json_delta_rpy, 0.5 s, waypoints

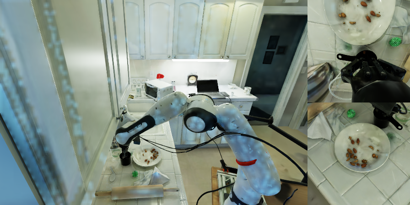R 685 -95 43, 0 1 -100, -45 89 1, 13. Camera 286 568 792, 27 -87 -41, -96 -29 0

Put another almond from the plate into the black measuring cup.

{"arm": {"position": {"x": -5.9, "y": -1.5, "z": 36.6}, "rotation": {"roll": -0.4, "pitch": 0.4, "yaw": 0.1}, "grip": 0.16}}
